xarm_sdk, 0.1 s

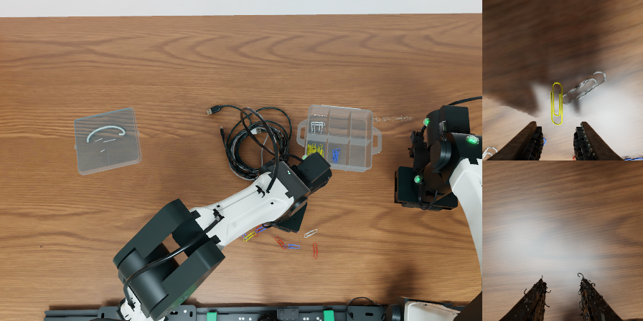R 236 -274 111, -2 0 -100, -14 -99 0, 17. L 219 -16 23, 0 0 -100, -33 -94 0, 17. Camera 41 30 897, 34 3 -94, 1 -100 -3
right.set_servo_cartesian([236.3, -274.1, 111.4, 180.0, 1.0, -7.9])
right.set_gripper_position(169)
left.set_servo_cartesian([218.7, -16.0, 23.4, 179.9, 0.0, -19.4])
left.set_gripper_position(167)

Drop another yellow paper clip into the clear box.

right.set_servo_cartesian([236.1, -274.0, 111.2, 180.0, 1.0, -7.9])
right.set_gripper_position(178)
left.set_servo_cartesian([217.8, -14.2, 13.7, 180.4, 0.7, -19.0])
left.set_gripper_position(180)
